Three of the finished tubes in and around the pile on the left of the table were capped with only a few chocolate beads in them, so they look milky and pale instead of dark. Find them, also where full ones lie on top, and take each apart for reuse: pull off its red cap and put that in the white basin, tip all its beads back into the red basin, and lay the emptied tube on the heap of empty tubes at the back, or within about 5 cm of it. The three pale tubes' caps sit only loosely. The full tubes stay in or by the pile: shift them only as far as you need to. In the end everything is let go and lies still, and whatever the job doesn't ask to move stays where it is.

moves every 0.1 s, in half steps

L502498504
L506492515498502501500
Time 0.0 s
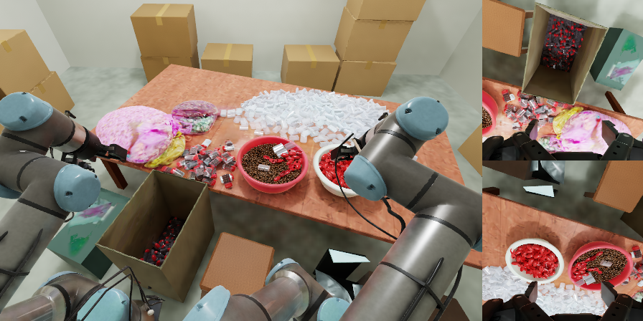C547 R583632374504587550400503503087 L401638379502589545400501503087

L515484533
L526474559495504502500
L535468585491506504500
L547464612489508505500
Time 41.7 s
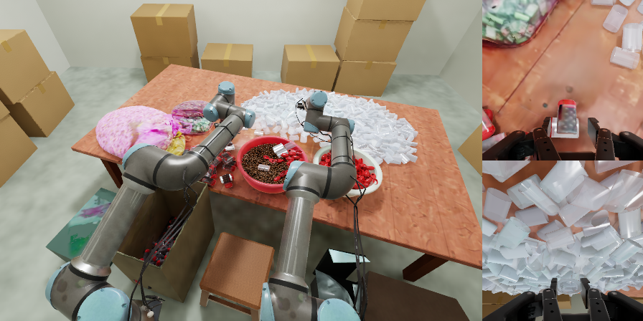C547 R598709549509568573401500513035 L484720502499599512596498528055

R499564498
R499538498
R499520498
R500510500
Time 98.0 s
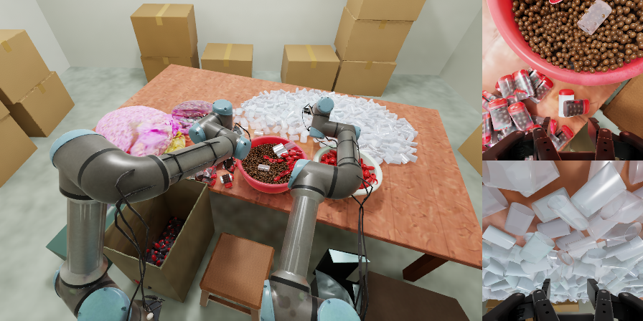C547 R609714545512568573401500516054 L483708440499600502536502407055

hold
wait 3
L501512497504500500526
L502522495507500501526
L502532490510500502526
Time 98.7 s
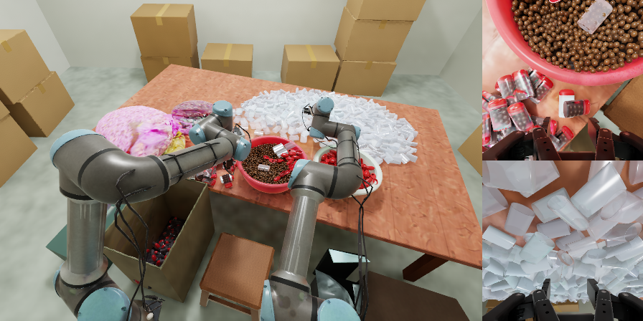C547 R609714545512568573401500516054 L483710439498600503536503407063

L504538489511498504525
L503540488511498504510
L503542488511498504500
L503544488513498505500
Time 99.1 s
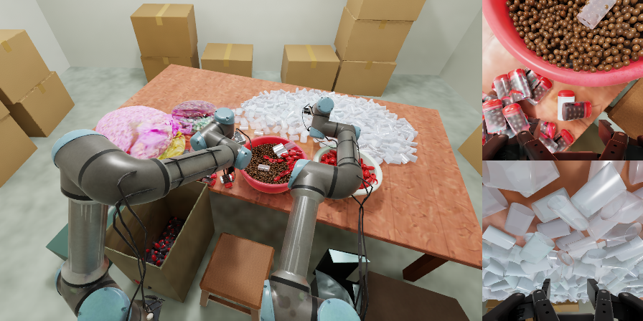C547 R609714545512568573401500516054 L484715438497600507537508407081

L503544488513498505500
L503544488513498505500
L503544488513498505500
L503544488513498505500
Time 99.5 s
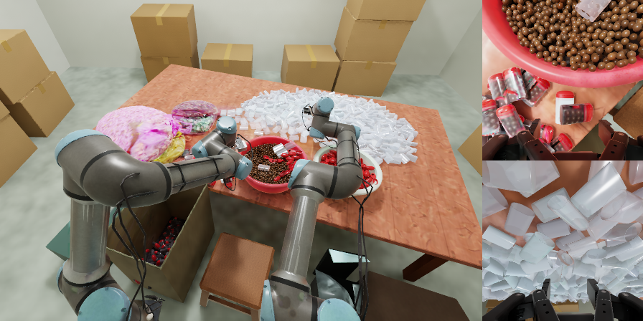C547 R609714545512568573401500516054 L484720437494599513537514408081

L503546488513498505500
L503548488513498505500
L503548488511498506500
L501548488513498505500
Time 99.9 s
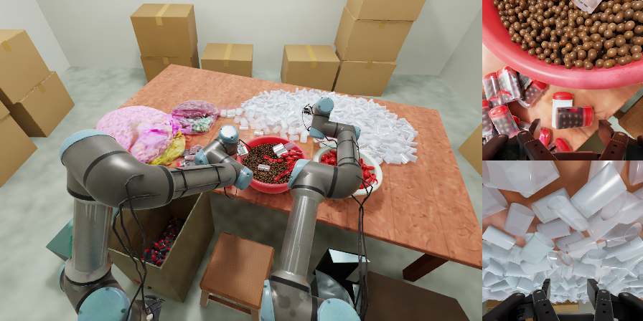C547 R609714545512568573401500516054 L485725435492598518538520409081

L501548488513498505500
L501548493511500504500
L500548496506500504500
L500546500
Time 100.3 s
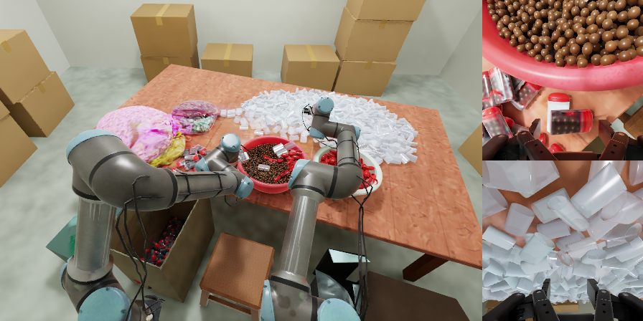C547 R609714545512568572401500516054 L485730435491597523537525411081

L497542503
L497536503
L497530503
L496522502500500500460
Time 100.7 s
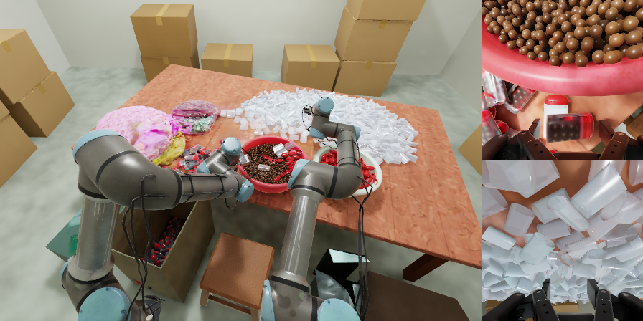C547 R609714545512568572401499516054 L485735435490597523537525411081

L496516502500500500460
L496512502500500500460
L496508502
L496506500500500500460
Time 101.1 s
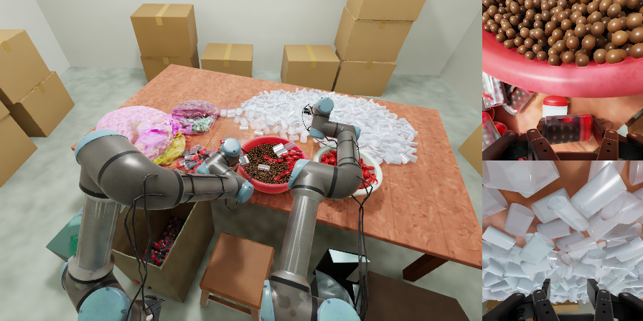C547 R609714545512568572401500516054 L485736435490597523537525411066

L496506500500500500460
L496506500500500500460
L495506498
L495504498
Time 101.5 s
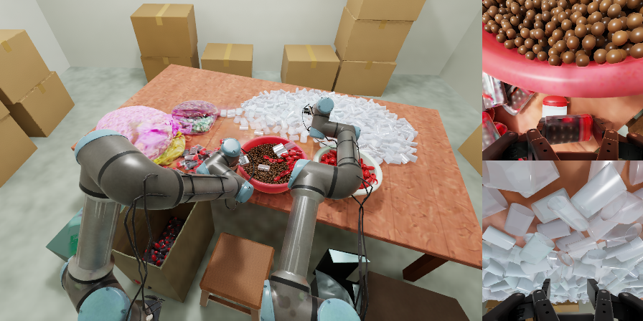C547 R609714545512568572401500516054 L485736435491597524537525411066

L495500498
L495492498
L495484498
L500474496
L506466493
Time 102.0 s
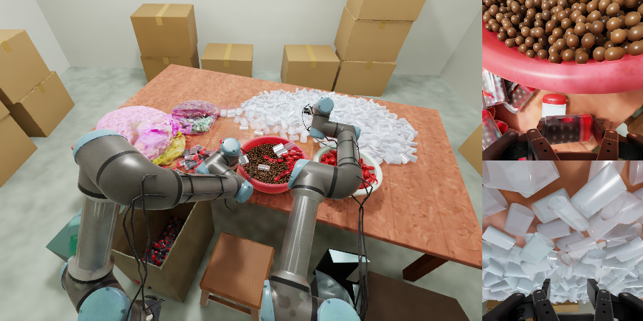C547 R609714545512568572401500516054 L484734435490597523537525411066

L515468489505490496490
L522474481510482493490
L529482476513476490490
L532488473515472489490
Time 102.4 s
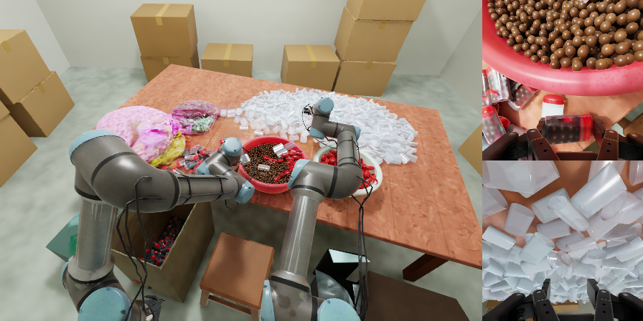C547 R609714545512568572401500516054 L487731433491596526543527414066

L534492472515472489490
L535494471515472489490
L535498471514472487490
L535500471516470486490
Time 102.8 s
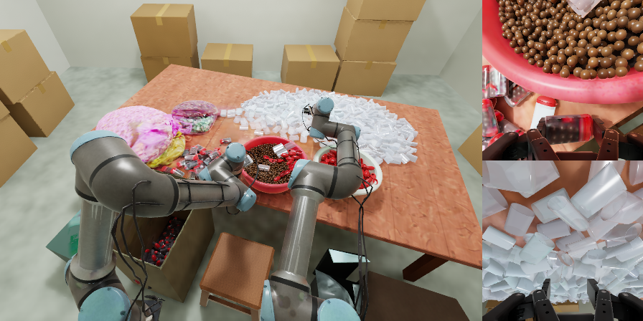C547 R609714545512568572401500516054 L491731430492595530554530421066

L529510476513476490490
L522520481508484494490
L514526487505490496490
L509532492
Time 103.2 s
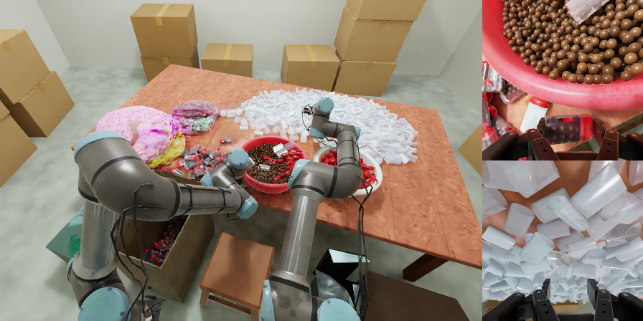C547 R609714545512568572401500516054 L494732428493594534561531427066

L504530494502498499514
L503524497500500500510
L501516497500500500510
L499510498500500500510
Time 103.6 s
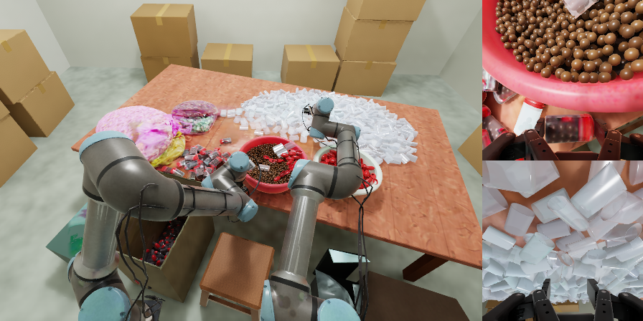C547 R609714545512568572401500516054 L494735427493594534562531428074

L499502498500500500505
L499498498
L500486496
L501474493
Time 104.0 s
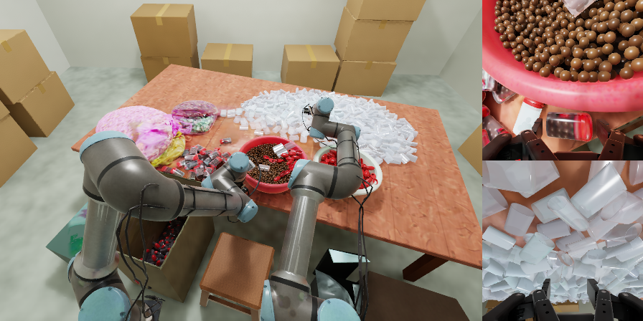C547 R609714545512568572401500516054 L494735427493594534562531428076

L501464493
L501458493
L501456493500500500479
L501454493500500500479
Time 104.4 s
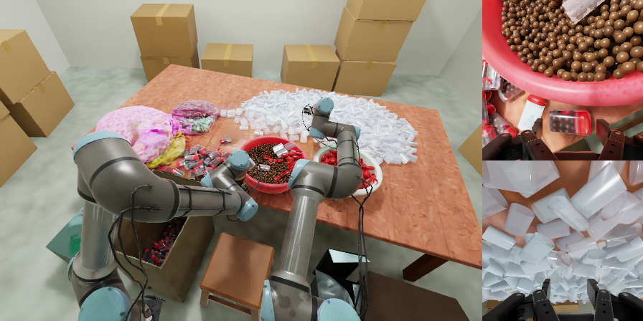C547 R609714545512568572401500516054 L494731426493594534562531428076

L503452492500500500479
L503452492
L502462495500500500495
L501472497
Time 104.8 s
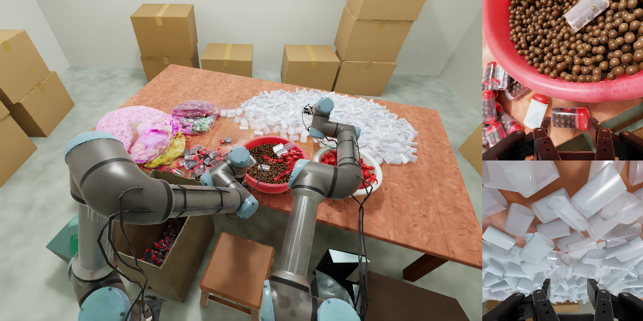C547 R609714545512568572401500516054 L495726425493594534562531428055

L502482499
L502490499
L502494499
L500496500
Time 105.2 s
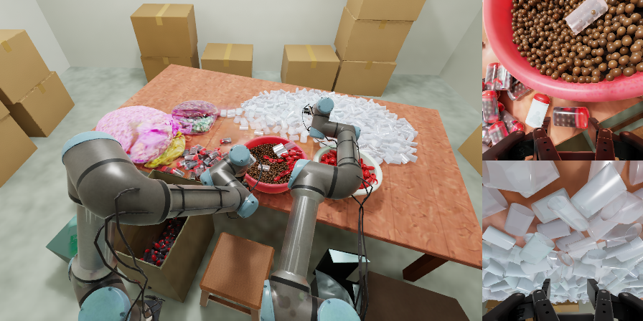C547 R609714545512568572401500516054 L495724425493594534562531427055

hold
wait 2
L498502505498502501500
L492506517488508503500
L482512534478518505500
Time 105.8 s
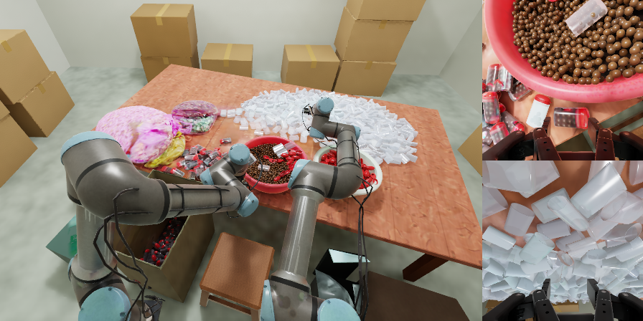C547 R609714545512568573401500516054 L495724426493594533561530426055

L468518551466528506500
L457520565456536504500
L447518574450540500500
L441512574450542496500
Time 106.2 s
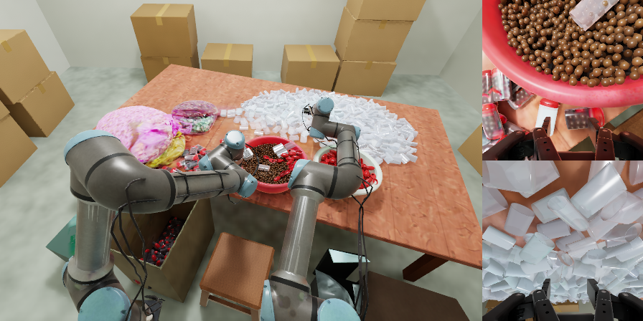C547 R609714545512568573401500516054 L490725433495598518549518415055

L442508567453538492500
L452504554464530492500
L465504535475520493500
L478504520485510496500
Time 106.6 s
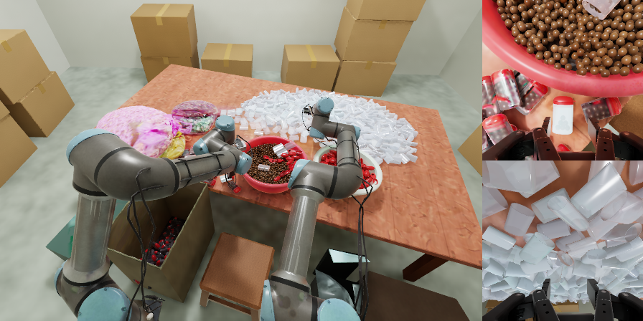C547 R609714545512568573401500516054 L485725440499600503538503407055

L487506510492506497500
L493506505
L496506502
L498506501
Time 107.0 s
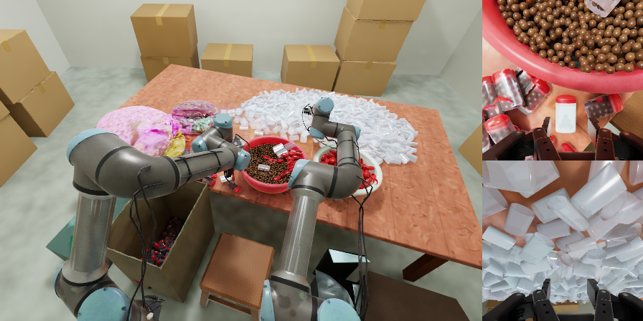C547 R609714545512568573401500516054 L484725440500600500536500407055

L498506501
L498504501
hold
hold
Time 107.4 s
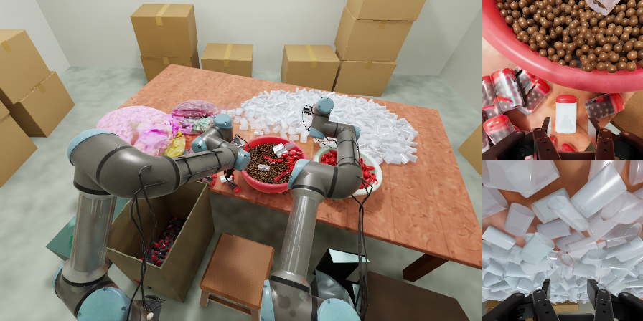C547 R609714545512568573401500516054 L484726441500600500536500407055

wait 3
L500510500500500500491
L499522503500500500491
L499522503500500500491
L499532503
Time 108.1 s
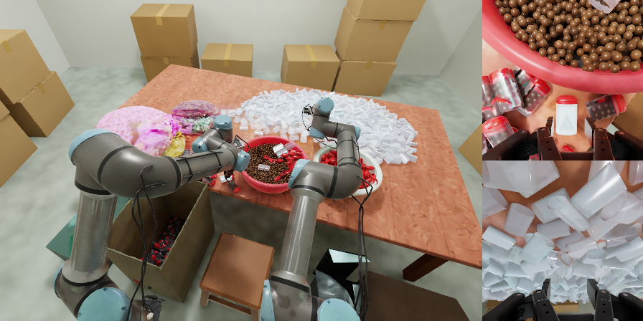C547 R609714545512568573401500516054 L484728441500600500536500407047

L498538505498502501500
L499532503
L499536503
L499538503
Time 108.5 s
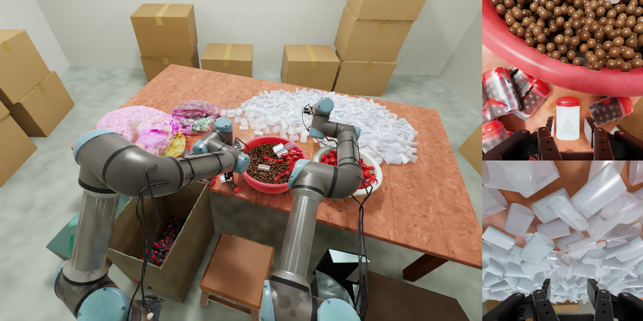C547 R609714545512568573401500516054 L483732441500600499535499406046

L499530503
L498530501
L500530500
L500528500
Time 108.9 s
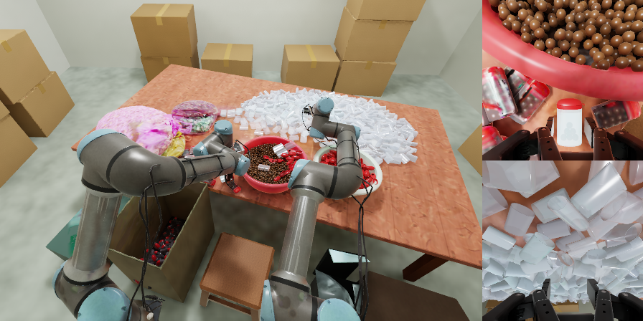C547 R609714545512568573401500516054 L483735441500600499535499406046

L500524500
L500520500500500500470
L499514498500500500470
L499510498500500500470
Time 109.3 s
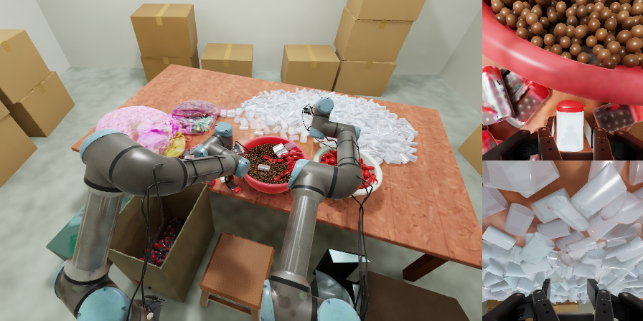C547 R609714545512568573401500516054 L483738442500600499535499406040

L499506498
L499504498500500500481
L499504498500500500482
L499504498500500500482
hold
L499500498
L499498498
L499490498
L499482498
L499470498
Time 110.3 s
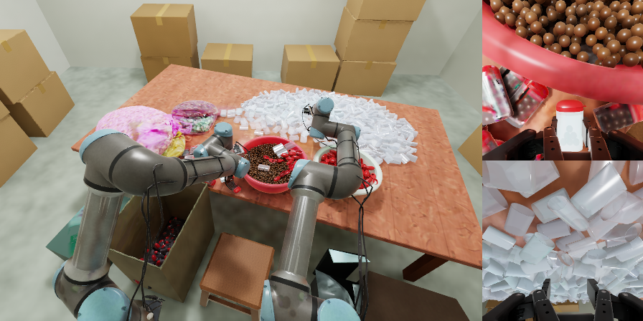C547 R609714545512568573401500516054 L483738441500600499535499406035

L500460500
L501452502
L501448502
L501446502
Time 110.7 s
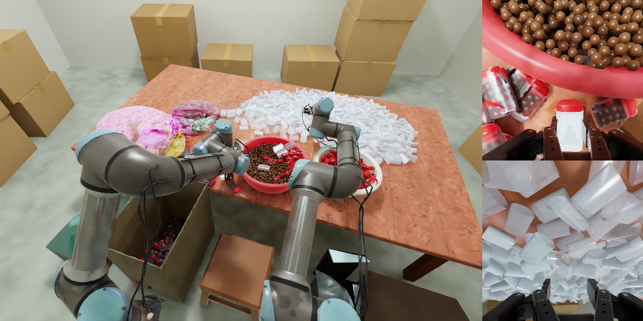C547 R609714545512568573401500516054 L483733441499600499535499406035

L501446502
L501446502
L501446502
L501446502
